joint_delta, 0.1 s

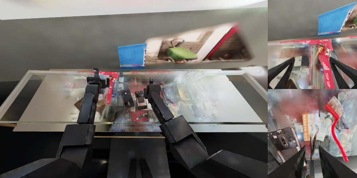R joints -10 -3 24 -81 0 -29 81, 500 -85 19, 18 -2 -98, -8 -100 0, 36. L joints 6 -9 1 86 0 -1 -33, 611 281 103, 85 9 -51, 1 -99 -16, 99. Torso joints 20. Base. Camera 217 23 611, 51 2 -86, 0 -100 -2

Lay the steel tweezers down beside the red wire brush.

R494513526505474476493499 B500500500
